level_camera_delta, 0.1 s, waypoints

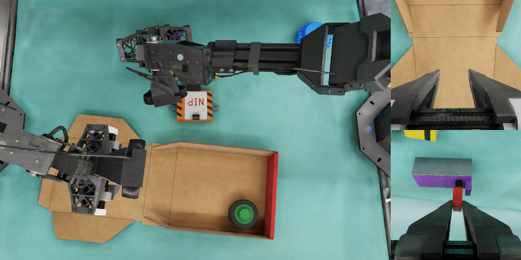R -74 720 373, -9 82 56, -98 3 -21, 11. L -134 674 60, 31 95 -4, -10 -1 -100, 36. Camera 786, 2 98 22, 100 -2 0

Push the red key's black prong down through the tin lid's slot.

R501506500499501500489 L501501500500500500501
